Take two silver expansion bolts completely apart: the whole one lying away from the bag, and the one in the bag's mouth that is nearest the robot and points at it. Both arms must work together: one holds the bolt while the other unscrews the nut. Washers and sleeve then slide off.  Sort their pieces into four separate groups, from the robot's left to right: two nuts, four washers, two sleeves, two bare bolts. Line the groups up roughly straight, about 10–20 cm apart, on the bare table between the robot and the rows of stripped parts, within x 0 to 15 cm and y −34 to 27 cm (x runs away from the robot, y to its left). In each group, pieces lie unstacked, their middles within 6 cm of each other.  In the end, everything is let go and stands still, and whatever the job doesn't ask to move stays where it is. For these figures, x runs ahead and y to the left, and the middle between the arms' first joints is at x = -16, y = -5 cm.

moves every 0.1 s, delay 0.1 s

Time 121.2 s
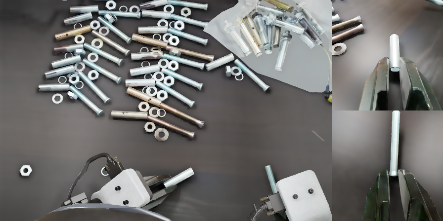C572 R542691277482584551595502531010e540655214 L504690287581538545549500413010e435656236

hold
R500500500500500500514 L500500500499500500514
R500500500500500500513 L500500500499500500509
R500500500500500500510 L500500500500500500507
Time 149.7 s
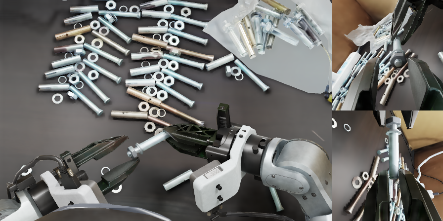C572 R501671300412535533487417554010e549652243 L491668294582516556534565432029e429651230

L501502497559513539500
L500501499559512538500
L500499500560512538500
L500498501560512538500
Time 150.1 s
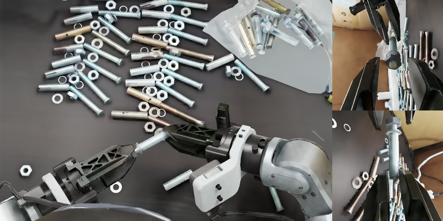C572 R501671300412535533487417554010e549652243 L491669293582516555488599489029e427649232

L500498500547510530491
L502498499534508521491
L501499499513503507483
L501499499499500499487
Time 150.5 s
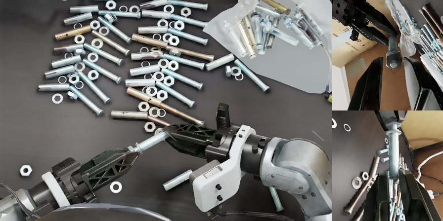C572 R501671300412535533487417554010e549652243 L491668293582517555458582538019e426648233

L499499498488498492492
L497499497482497488494
L497499498467495479494
L498499499454492470494
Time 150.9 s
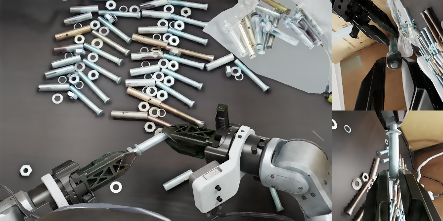C572 R500671300412535532486417554010e549652243 L491668293582516555465590525015e426648232

R502500502 L499500499445490464490
R502500501 L499499500442489463490
R502500501 L499499500442489462490
R502499501 L499499500441489462490
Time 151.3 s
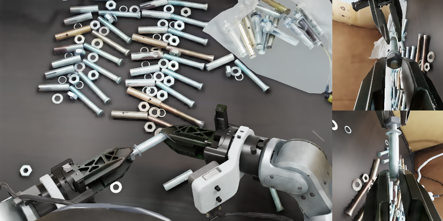C572 R500671300412535532486417554010e549652243 L491668292582517554505593464015e427649231

L499499500441488462490
R502500501 L499500500441488462490
L500499500442488462490
L500500500442489463490
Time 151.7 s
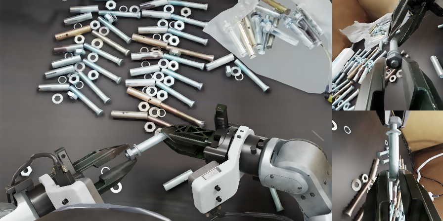C572 R500671300412535532486417554010e549652243 L491668292582516554546538420015e428650229

L500499500442489463490e499499500
L500499500442489463490
L500499499441489463490
L499500499441489463490
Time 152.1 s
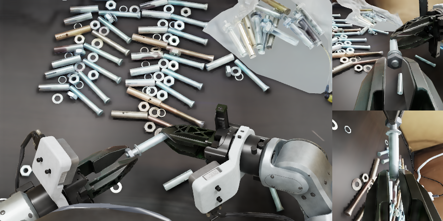C572 R500671300412535532486417554010e549652243 L491668292582516555556458429015e429650228

L499500499461493476490
L500499499482497488490
L500500500496500498490
hold
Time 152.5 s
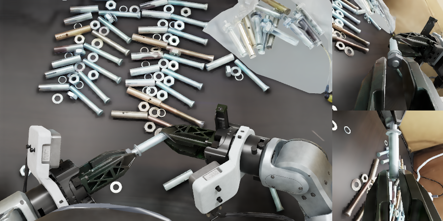C572 R500671300412535532486416553010e549652243 L490668292582516555544420458015e429651229

L501501501504501503521
L502502502509502506521
L502502502529505519509
R494499495501497500491 L501501503546508529500
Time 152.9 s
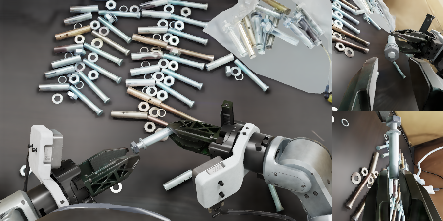C572 R502671302413536535488418555010e549652243 L491668292583516554546425452033e429651229

R494499495501497500491 L500500501557510536500
R495499496 L501499500560512538500
R497500497 L501499499560512538500
R498500499 L501500499560512538500
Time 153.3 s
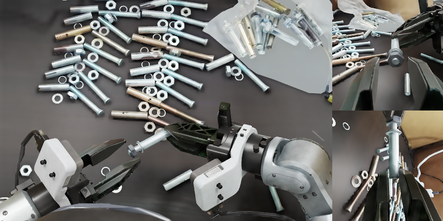C572 R501671301413535533487417554010e549652243 L491668293582516555557488419030e429651229

L502499499560513538500
L502500498560513538500
L502501497559513538500
L502501497559513538500
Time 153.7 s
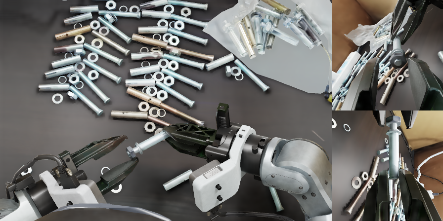C572 R501671300412535533487417554010e549652243 L490668294582516555533565432030e428650231

L502501498559512538500
L501500499560512538500
L501498499560512538500
L500498500561512538500
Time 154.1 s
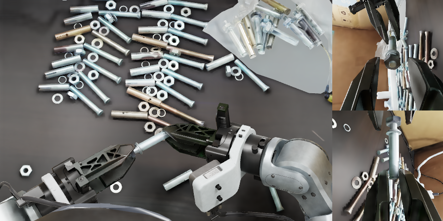C572 R501671300412535533487417554010e549652243 L491669293582517555488599488030e426649232

L501498500548510530490
L502499498534508522491
L502499498513504508483
L501499499499501498487
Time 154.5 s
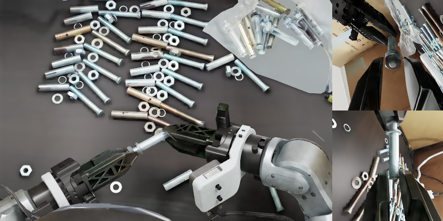C572 R501671300412536533487417554010e549652243 L491668293582517555458582538019e425648233

L499500498487499491493
L497499497482498488494
L497499497467495479494
L498499499454492471490
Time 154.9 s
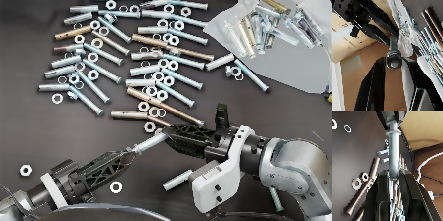C572 R500671300412535532486417554010e549652243 L491668293582516555466590525016e425648233

R502500501 L499500499444490464490
R502500501 L500499500442489463490
R502500501 L500499500442489462490
R502500501 L500499500442489462490
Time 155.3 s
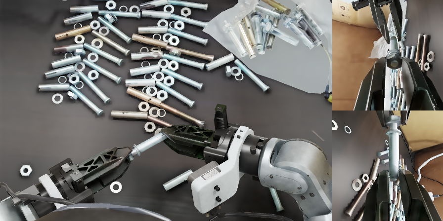C572 R500671300412535532486417554010e549652243 L490668292582517554505593463015e426648232

R502500501 L500499500442489462490
L499500500442489462490
L500499500442488463490
L500499500442488463490
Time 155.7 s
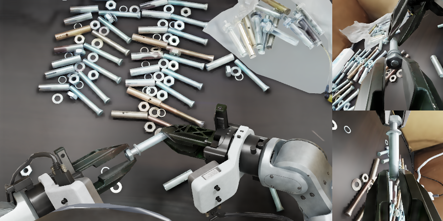C572 R500671300412535532486417554010e549652243 L490668293583516554545538419015e427649230

L500499500442489463490
L500499500442489463490e499499501
L499499500442489463490e499499503
L499500499441489463490
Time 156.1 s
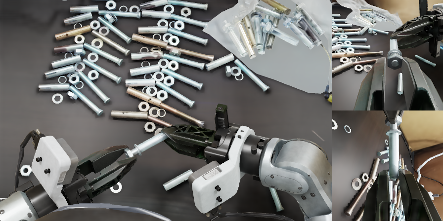C572 R500671300412535532486417554010e549652243 L490668292582516554555458428015e428650229

L499500500461492476490
L499500500481496488490
L499500500496499498490
hold
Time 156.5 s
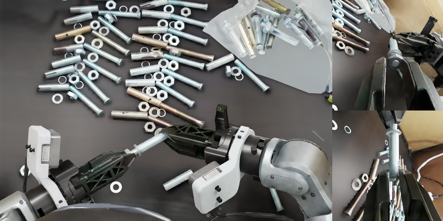C572 R500671300412535532486417553010e549652243 L490668292582516554543420458015e428650229

hold
L501501502505501503520
L502501503510502506520
L502502503529505519510
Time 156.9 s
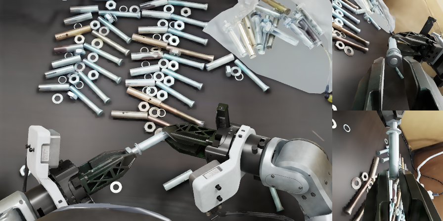C572 R501671301413536534487417555010e549652243 L490668292583516554544421457025e428650229

R494498495501497501491 L501502502545508529500
R494498495501497501491 L501500501557510536500
R496499497 L501498500560512538500
R497499497 L501498499560512538500
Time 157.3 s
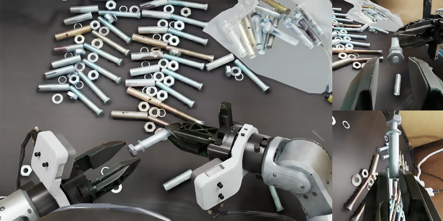C572 R502671301413536534487417554010e549652243 L490668293582516555557468425030e428650229

R498500499 L501500499560512539500
L502499499560513538500
L503500498560513538500
L503500497559513538500
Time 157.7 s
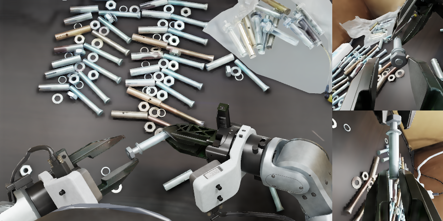C572 R501671300412535533487417554010e549652243 L490668294581516556543548424030e427649231

L503501496559513538500
L502501497559513538500
L501500498560513538500
L502498498560513538500
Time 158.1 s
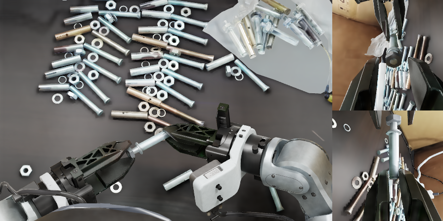C572 R501671300412535533487417554010e549652243 L490669293582517555500596472030e426648233

L501498500561513538500
L502498499547510530490
L502499498534508522490
L502498498513504507482
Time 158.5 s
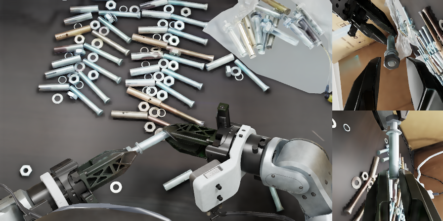C572 R501671301412535533487417554010e549652243 L490668293582517555460586532024e425647233

L501499498499501499487
L499500498487499492493
L498500497482498489494
L498500497467495479494
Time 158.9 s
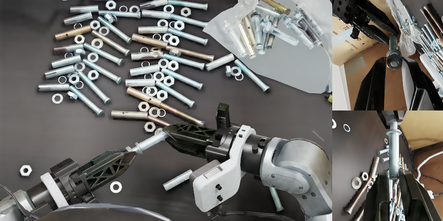C572 R501671300412535533487417554010e549652243 L491668293582516555461587532016e424647233

L499500498454492471490
L500500499444490464490
R502500501 L500500500442490462490
L500499500442489462490
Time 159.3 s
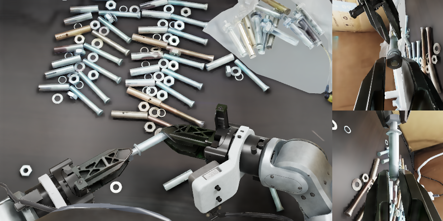C572 R500671300412535532487417554010e549652243 L490668293582517555494598480015e425647233

L500499499442489462490
L500499500442489462490
L500500500442489462490
L500500500442489463490
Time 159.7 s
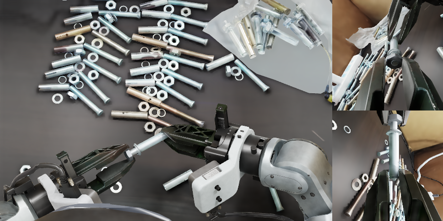C572 R500671300412535532487417554010e549652243 L490668293582516554538556426015e426648231

L500500500441489463490
L500500500441489463490
L500499500441489463490
L500500500442489463490
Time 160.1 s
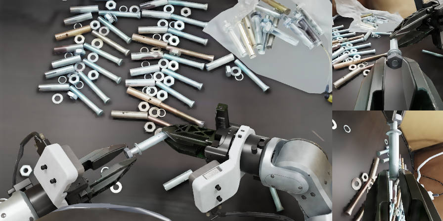C572 R501671300412535532487417554010e549652243 L490668293583516554556477421015e427649230

L500500499442489464490
L500500499462492476490
L499500500481497489490
L499500501495499498490
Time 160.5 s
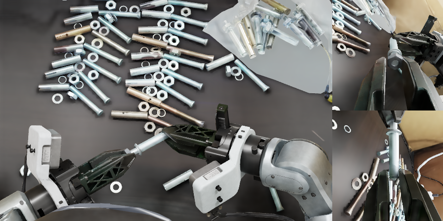C572 R501671300412535532487417554010e549652243 L490668292582516554544421457015e428650230

hold
L500501501505501504520
L502501502511502507520
L502501502528505518510
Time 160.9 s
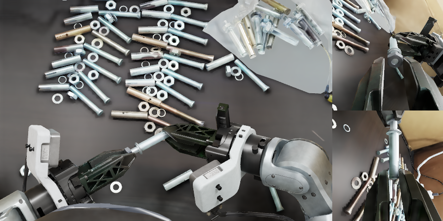C572 R501671301413535533487417554010e549652243 L490668292582517554544421457025e428650230

R497500497 L502500502542508526500
R497500497 L501499501551510532500
R498500498 L501499500554511534500
R498500498 L501499499554511534500
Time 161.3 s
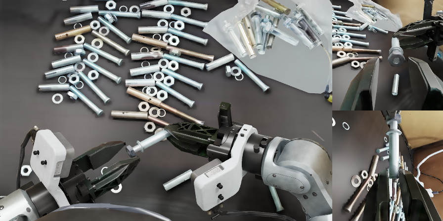C572 R501671301413535534487417554010e549652243 L490668293582517555557463426030e428650230

R498500499 L501500499554511534500
L502499498554511534500
L502499499554511534500
L502500498554512534500
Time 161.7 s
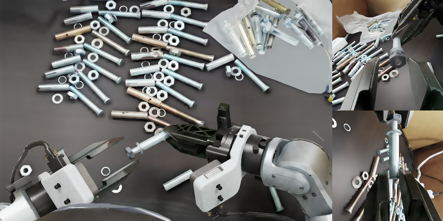C572 R501671300412535533487417554010e549652243 L490668293582517555547536420030e427649231

L502500498553512534500
L502501497542510527490
L502501497531507520490
L501500499512503507482
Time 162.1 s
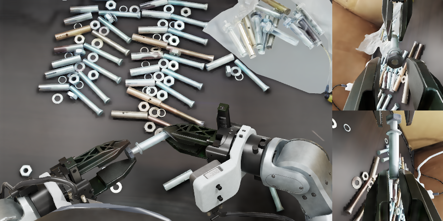C572 R501671300412535533487417554010e549652243 L490668293582517555516585450024e426648233

L500499500499500499487
L499498498488498492493
L497498497483497488494
L498498498469495480494
